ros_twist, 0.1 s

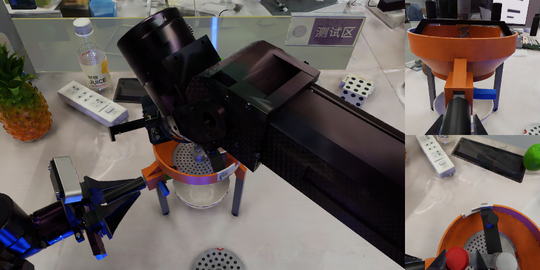R 404 13 259, 68 23 -70, 33 -95 1, 20. L 364 87 126, 47 -88 4, -88 -47 0, 20. Camera 71 -26 604, 65 -1 -76, -1 -100 0

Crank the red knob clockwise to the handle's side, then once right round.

right_twist: {linear: {x: 0.008, y: 0.010, z: 0.033}, angular: {x: 0.05, y: -0.11, z: -0.04}}
right_gripper: {position: 0.037}
left_twist: {linear: {x: 0.000, y: 0.000, z: 0.000}, angular: {x: 0.00, y: 0.00, z: 0.00}}
left_gripper: {position: 0.000}
